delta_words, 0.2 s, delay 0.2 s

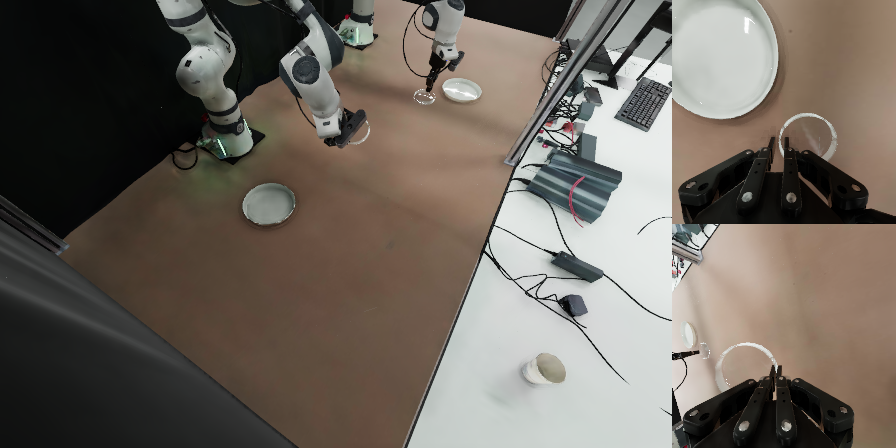R 41 696 815, 30 89 33, -64 45 -63, 4. L 458 831 1349, -2 100 0, -51 -1 -86, 18. Camera 863, 1 83 56, 100 -1 0

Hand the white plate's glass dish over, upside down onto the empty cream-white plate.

R right 100 up 13 away 106 tipaway 10 ccw 6 tipright 8 close 4 L left 2 up 50 near 10 tipnear 1 cw 1 tipright 1 open 16
